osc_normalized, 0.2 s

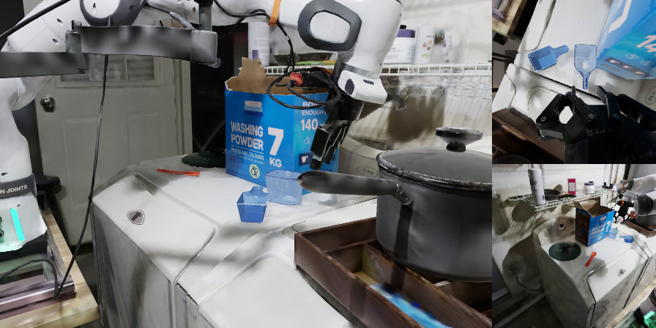R 574 -400 108, -9 32 -94, 92 40 4, 52. Camera -10 -1000 307, 53 81 -24, 84 -55 0

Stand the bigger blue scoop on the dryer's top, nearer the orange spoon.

[0.003, 0.000, -0.001, 0.006, 0.006, 0.001, -0.24]
